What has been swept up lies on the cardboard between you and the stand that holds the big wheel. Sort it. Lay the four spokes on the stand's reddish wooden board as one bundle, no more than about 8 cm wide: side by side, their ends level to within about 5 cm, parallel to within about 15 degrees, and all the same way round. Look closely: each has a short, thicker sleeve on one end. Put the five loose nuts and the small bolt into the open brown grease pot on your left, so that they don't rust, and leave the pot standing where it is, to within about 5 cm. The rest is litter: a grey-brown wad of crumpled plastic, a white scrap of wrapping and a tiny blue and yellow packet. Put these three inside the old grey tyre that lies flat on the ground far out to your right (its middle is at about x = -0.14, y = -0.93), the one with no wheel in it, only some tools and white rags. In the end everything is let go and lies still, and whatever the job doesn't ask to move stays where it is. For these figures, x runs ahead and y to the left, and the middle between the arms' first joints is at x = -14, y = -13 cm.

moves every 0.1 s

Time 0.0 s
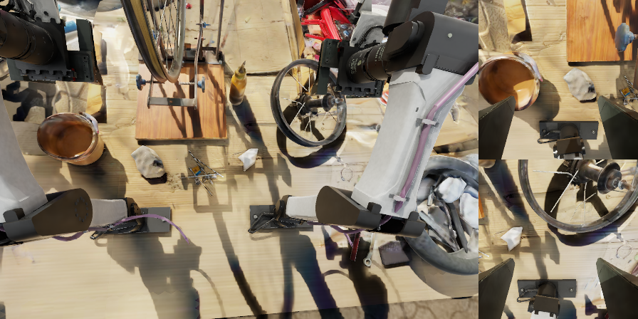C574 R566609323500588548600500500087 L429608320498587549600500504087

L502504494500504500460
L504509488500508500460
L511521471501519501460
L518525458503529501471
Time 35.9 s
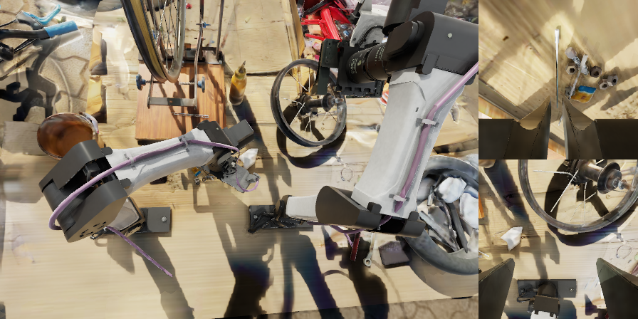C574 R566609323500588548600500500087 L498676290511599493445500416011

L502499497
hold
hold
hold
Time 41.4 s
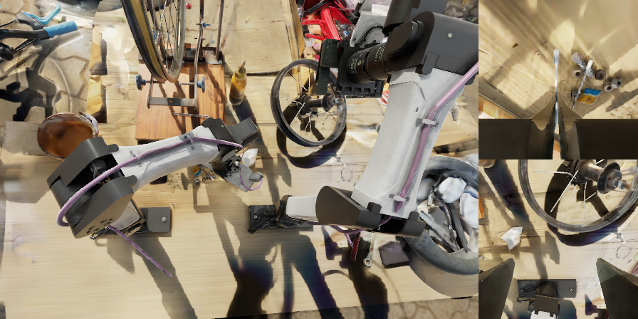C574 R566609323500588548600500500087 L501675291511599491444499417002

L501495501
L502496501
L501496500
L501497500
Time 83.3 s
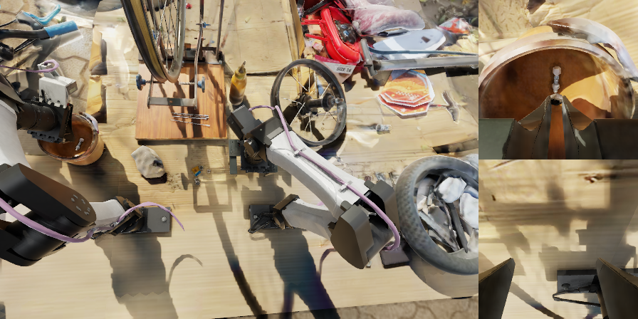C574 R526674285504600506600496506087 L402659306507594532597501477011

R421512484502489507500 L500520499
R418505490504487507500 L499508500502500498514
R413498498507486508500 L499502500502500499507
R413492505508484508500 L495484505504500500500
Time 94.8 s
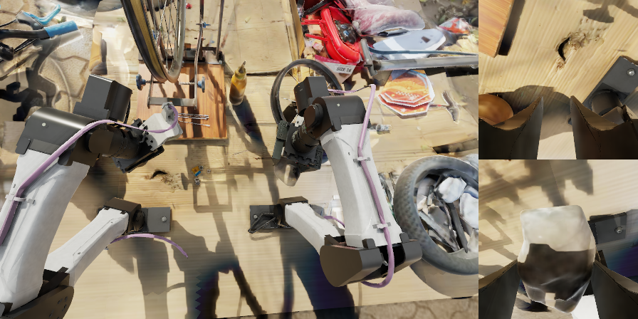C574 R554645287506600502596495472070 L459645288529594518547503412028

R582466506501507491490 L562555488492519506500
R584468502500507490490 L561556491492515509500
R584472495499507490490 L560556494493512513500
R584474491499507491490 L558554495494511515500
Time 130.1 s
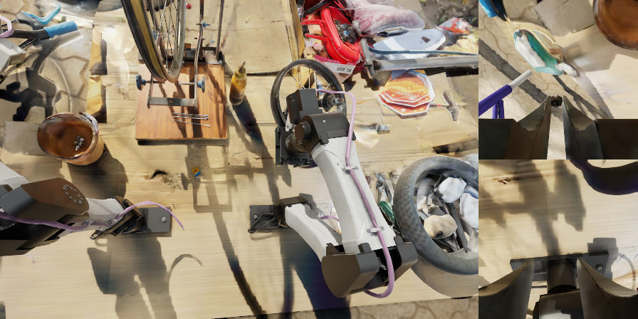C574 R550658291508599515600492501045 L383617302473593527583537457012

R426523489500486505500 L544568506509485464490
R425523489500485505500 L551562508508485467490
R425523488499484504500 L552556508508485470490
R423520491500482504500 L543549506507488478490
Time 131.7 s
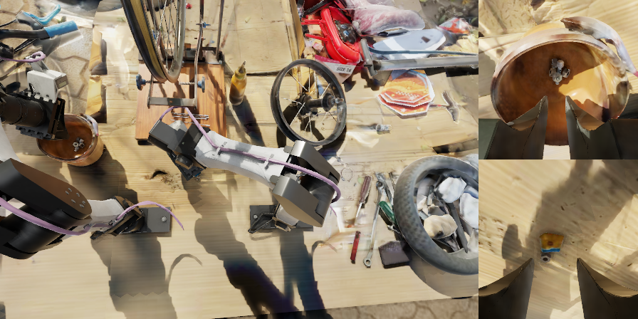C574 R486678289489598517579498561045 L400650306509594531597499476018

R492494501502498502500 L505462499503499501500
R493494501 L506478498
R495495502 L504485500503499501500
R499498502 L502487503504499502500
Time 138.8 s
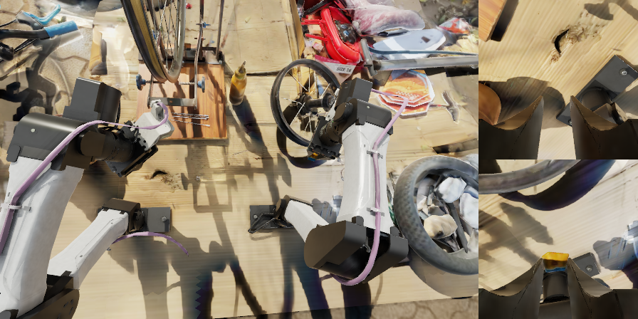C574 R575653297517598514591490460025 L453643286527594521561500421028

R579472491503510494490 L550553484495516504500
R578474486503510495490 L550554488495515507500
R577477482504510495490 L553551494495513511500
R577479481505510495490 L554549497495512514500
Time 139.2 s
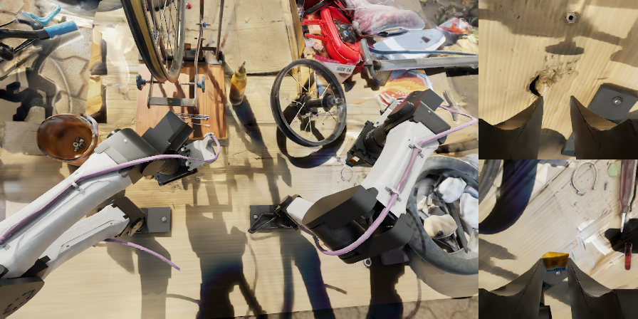C574 R605648291525596509578485439025 L476662282526596508533499406028

R576482478505510496490 L549542501497509514500
R575485476506511496490 L542537503498506513500
R574489473507511496490 L530524506501503508500
R573491472507511496490 L523512510503500503500
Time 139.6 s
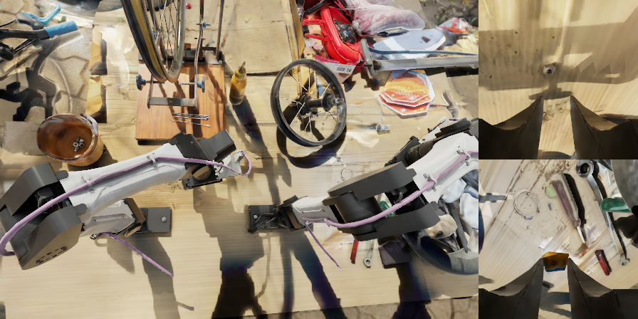C574 R631647281528596506563486424025 L487676280513599501522498402028

R572493470508512497490 L515502510503498500500
R572496470508512497490 L513498510503498499500
R572499469508513497490 L511497509502498498500
R572501469508513497490 L511497508502498498500
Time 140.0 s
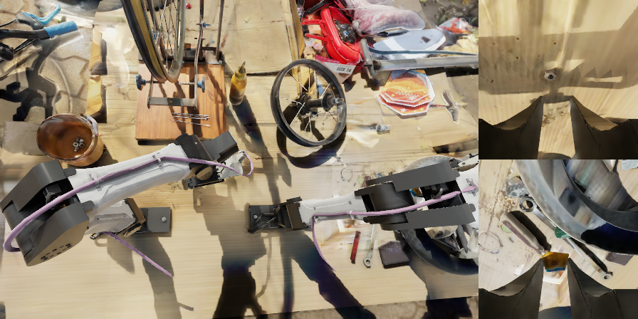C574 R656650269530595505548490413025 L488676281512599501522499403028

R569504469508514498490 L511497508502499498500
R566507469509514499490 L511497508502499498500
R555515475508513499490 L508498506
R546522481507511498490 L504500504
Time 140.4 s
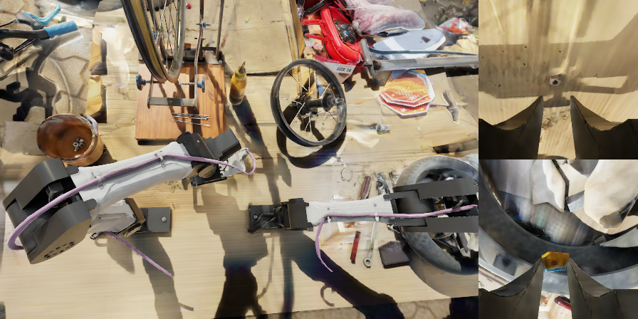C574 R676656259530595505534494406025 L490676282514599503523500403028

R525537492506506501490 L502500502
R512549500505503503490
R504551503504501503490
R499552503503500504490
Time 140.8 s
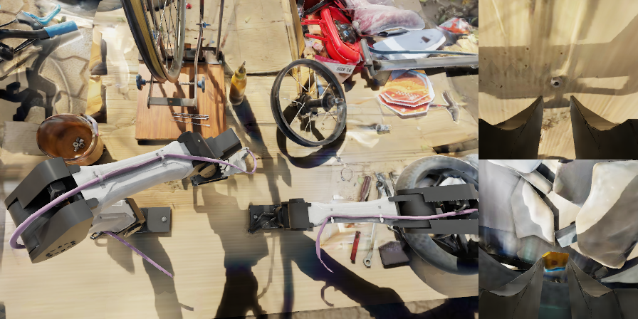C574 R684674256530595506528497404025 L490676283514599503523500403028

R498539503503500503490
R498526503503500503490
R499511503503500501514
R500506503503500501511
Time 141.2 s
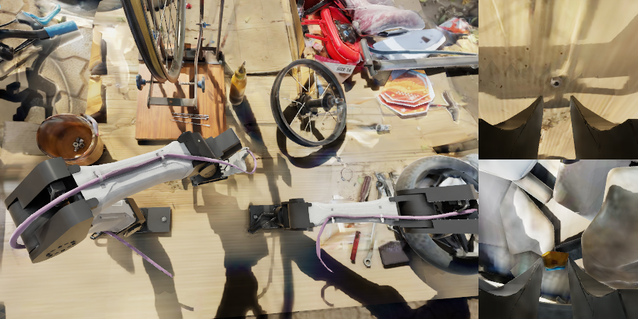C574 R683681256528596506528497404031 L490676283514599503523500403028

R499505502503499501508
R499503502
R499504502
R499503502
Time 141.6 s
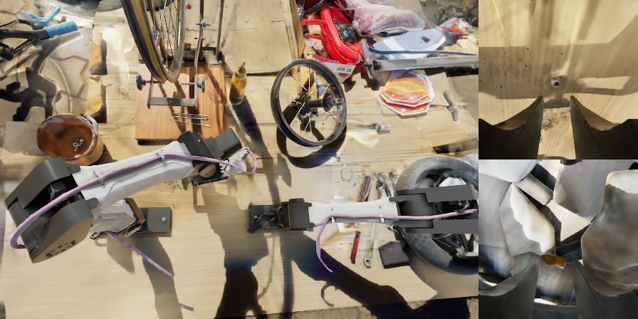C574 R683681257529596506528498404035 L490676283514599503523500403028

R503484502502499499500
R506465502502499496500
R505441502501499495500
R504422501500499494500
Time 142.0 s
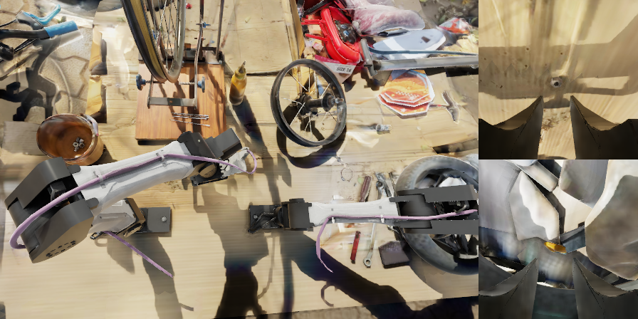C574 R681674257525597508528501404035 L490676283514599503523500403028

R500429500500500495500
R499446500500500496500
R497471500
R501484500
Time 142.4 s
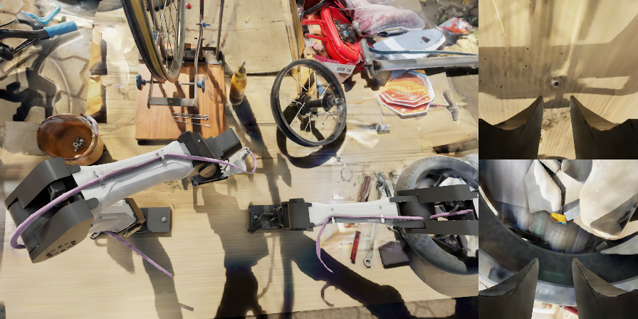C574 R680659257526596508528501404035 L490676283514599503523500403028

R503491499
R502492499
R502490499
R502488500499500497500
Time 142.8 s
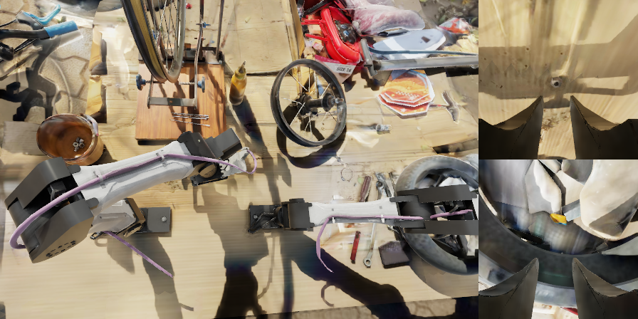C574 R680659257525596508528501404035 L490676283514599503523500403028

R502489499499500497500
R502491499
R500494499
R500494499
R500495499
R500495499
R500495500
R500495499
R500495500
R500495500
R500495500
R500495500
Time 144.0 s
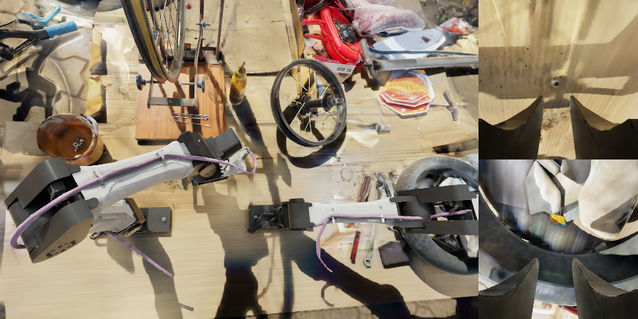C574 R681658257527596508528500404035 L491676283514599503523500403028

R500496500
R500497500
hold
hold
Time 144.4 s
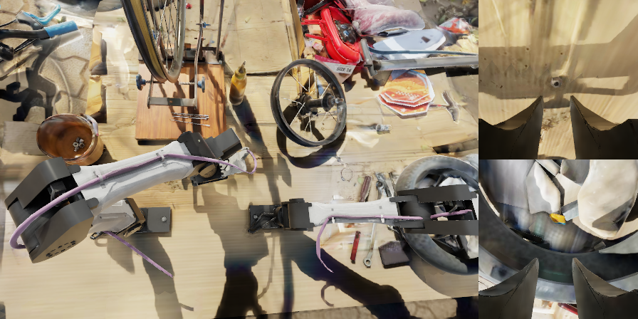C574 R681657257528596508528500404035 L491676283514599503523500403028

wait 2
L499506500
L498512501
L496515499
L490517496498499503500
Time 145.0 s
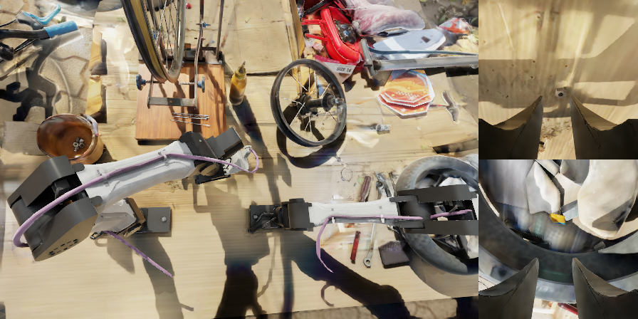C574 R681657257528596508528500404035 L493677285517598506523502403028

L487514493497500504500
L487511493498500504500
L489509494498500504500
L489508494498500504500
L489508494498500504500
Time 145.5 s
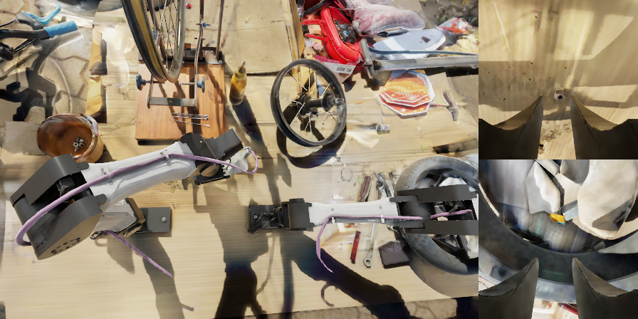C574 R681657257528596508528500404035 L493679284516599505523501403028

L489508494498500503500
L490506495498500503500
L494504497
L498504499
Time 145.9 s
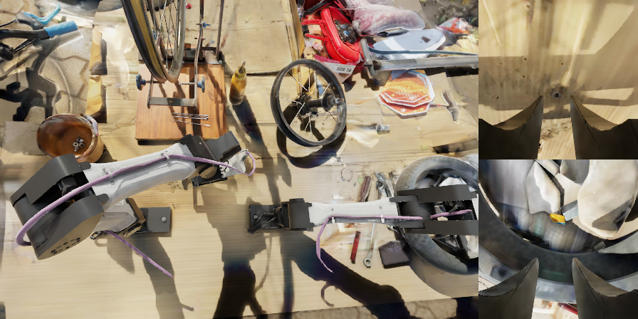C574 R681657257528596508528500404035 L491680283514599504523500403028

L498507499
L499508500
L500508500
L500506500
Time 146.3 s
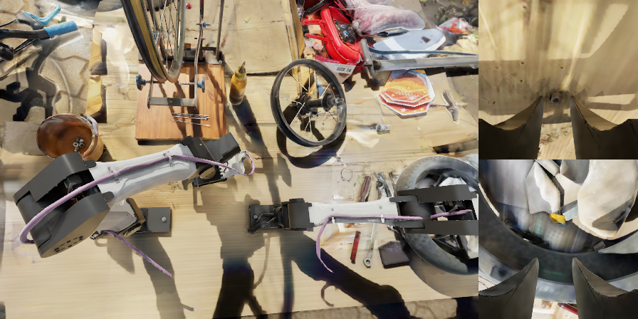C574 R681657257528596508528500404035 L490682283514599503523500403028

L499503500
L500501500500500500473
L500501500500500500473
L500501500500500500489
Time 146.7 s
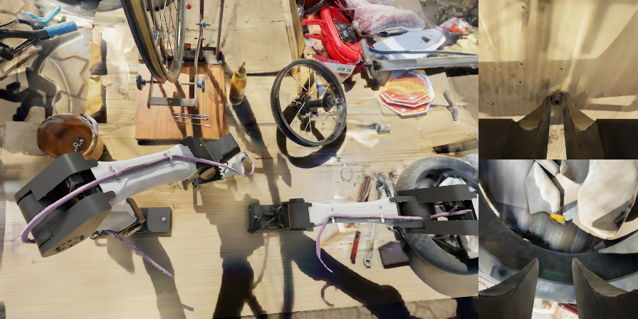C574 R681657257528596508528500404035 L490683283513599503523500403012

L500501500500500500489
L500501500500500500489
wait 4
L503492502503500496490
L507484504505500492490
L508476506505500492490
L509469507505500492490
L489465501501497497490
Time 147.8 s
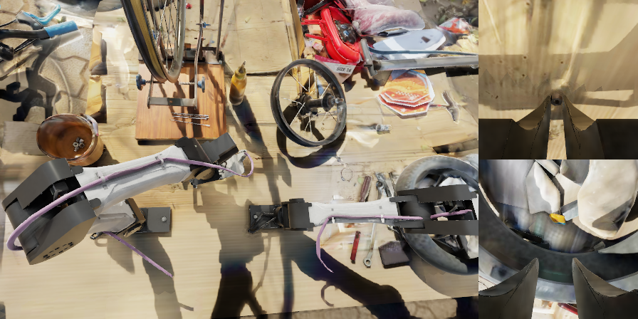C574 R681657257528596508528500404035 L489679282516599505523501403012

L473459498498494500490
L459451500500488495490
L453447503503486489490
L452436508508483484490
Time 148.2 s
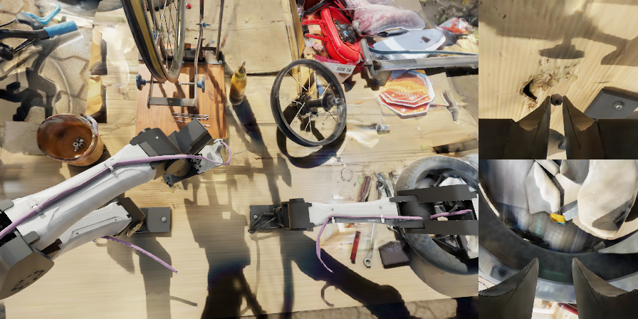C574 R681657257528596508528500404035 L471666281514599505539499408012

L452431510509483484490
L455428515510482486490
L456428518511482489490
L453436521511480493490
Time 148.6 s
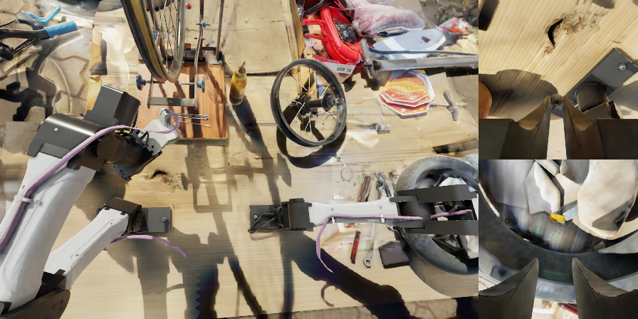C574 R681657257528596508528500404035 L451645283519597516566500425012

L449442525511478496490
L443460532510477498490
L437475536509477498490
L434492537507479498490
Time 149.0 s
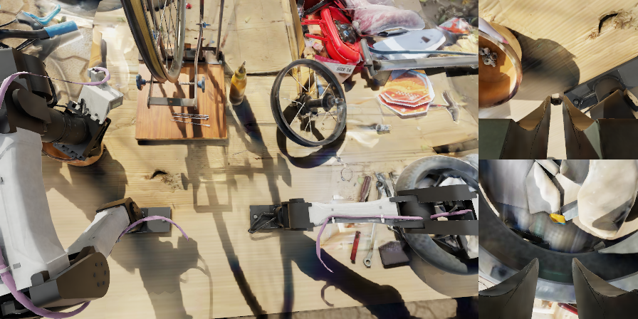C574 R681657257528596508528500404035 L428635292512595527588503452012

L433500541508481498490
L438508539507484498490
L443513537506486497490
L462526524503490496490
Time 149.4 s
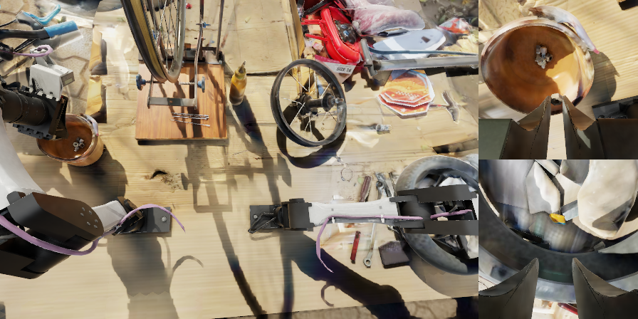C574 R681657257528596508528500404035 L405643304506595532596503472012

L478538514502493495490
L495543504501497495490
L504545498500499495490
L506532498500500496490
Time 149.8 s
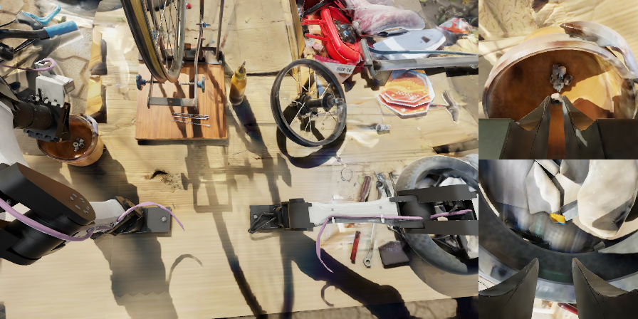C574 R681657257528596508528500404035 L400656306506594532597502476012

L506519499501500497490
L504507501502500498514
L504501501502500498507
L503498502502500498500
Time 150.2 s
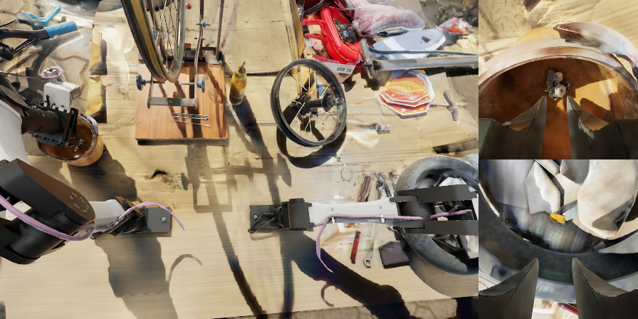C574 R681657257528596508528500404035 L401662305507595531597501476020

L503497502502500498500
L503497502502499498500
L503497502502499498500
L502497502
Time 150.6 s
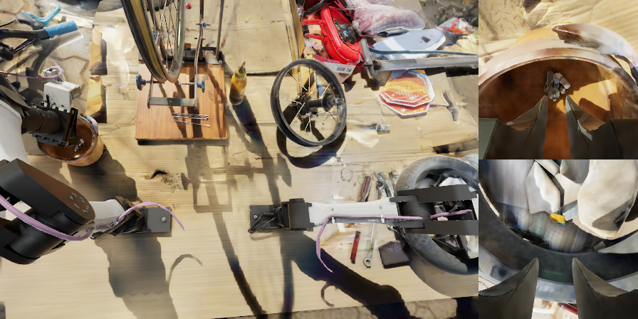C574 R681657257528596508528500404035 L401662305508595532597500476019

L502497502
L501497501
L500497501
L500498500
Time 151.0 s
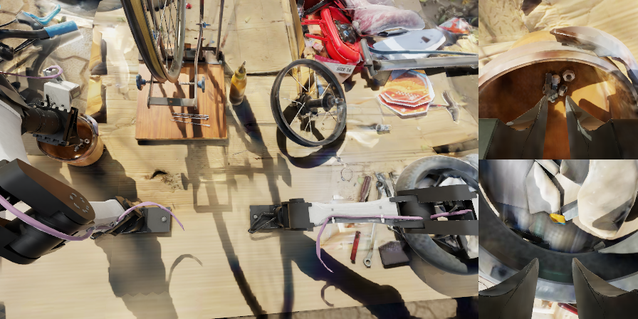C574 R681657257528596508528500404035 L402662306509594533597499476019

L499498500
L499498500
L499498500
L500498501
L499498501
L499498501
L499498501
L499498501
L499498501
L496484505503501502500
L493469509504501503500
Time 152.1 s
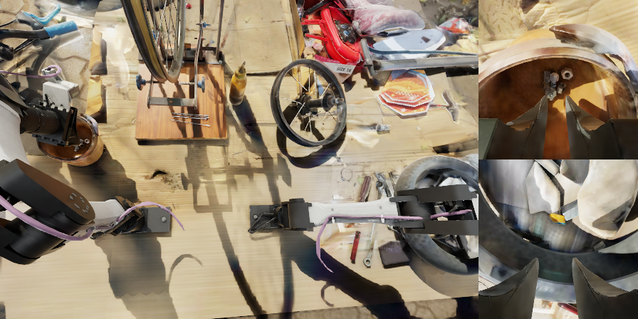C574 R681657257528596508528500404035 L402661305509594532597499477019

L493452510505501504500
L495443507504501503500
L499458501502501501522
L501475498500501500522
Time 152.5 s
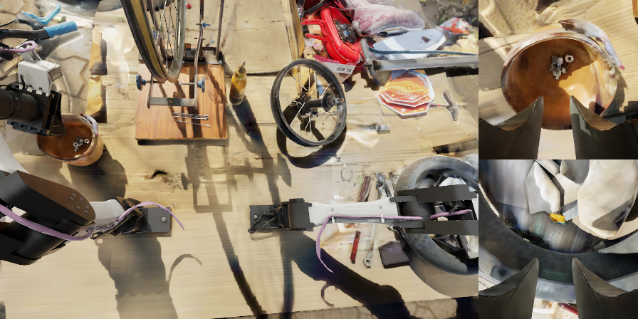C574 R681657257528596508528500404035 L401644307507594534597501477034

L502492497498501499512
L500497500
L498499502
L498500502
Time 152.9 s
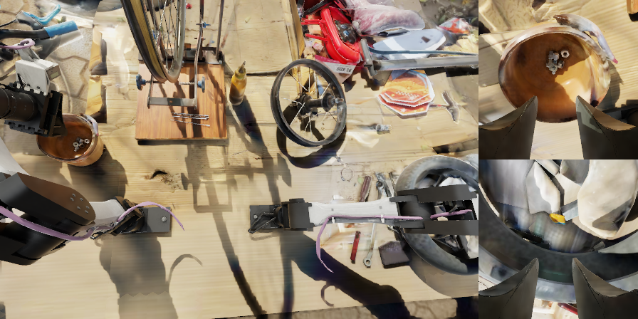C574 R681657257528596508528500404035 L402642306508594533597500477040

L498501502
L498501502
L499501501
L499502501
L499502501
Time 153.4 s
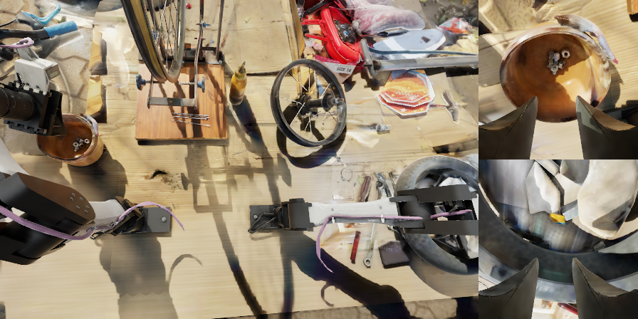C574 R681657257528596508528500404035 L402642306508594533597500477040

L499502500
hold
hold
hold
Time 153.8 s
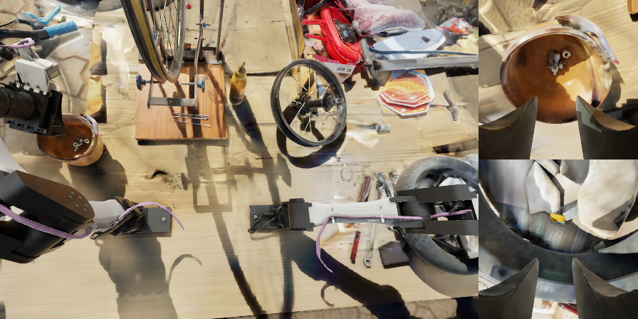C574 R681657257528596508528500404035 L402643306509594533597500476040

hold
hold
hold
hold
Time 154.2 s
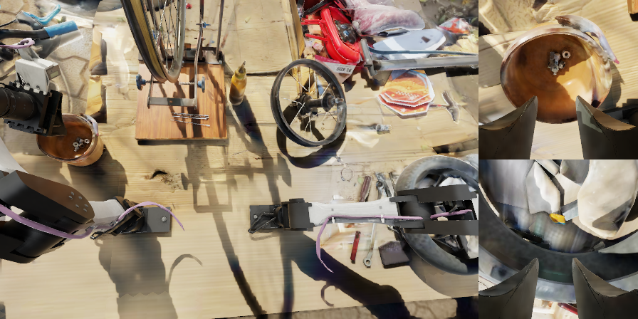C574 R681657257528596508528500404035 L402643306509594533597500476040

hold
hold
hold
hold
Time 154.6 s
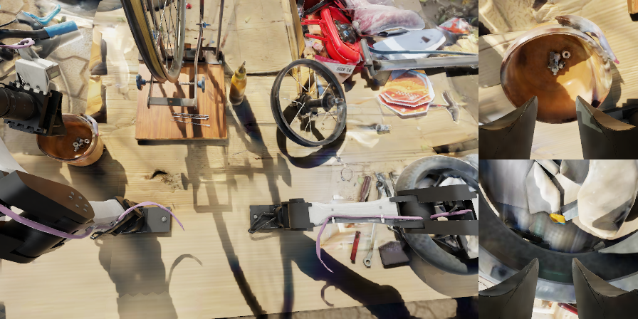C574 R681657257528596508528500404035 L402643306509594533597500476040

hold
hold
hold
hold
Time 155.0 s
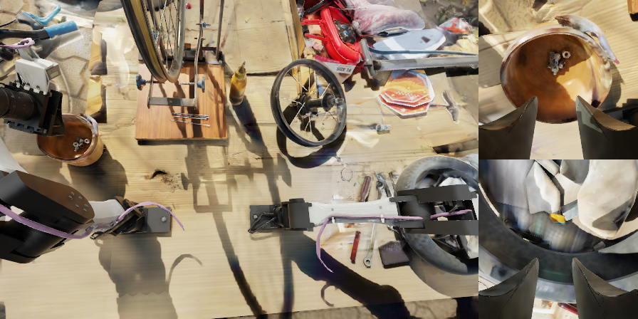C574 R681657257528596508528500404035 L402643306509594533597500476040

done
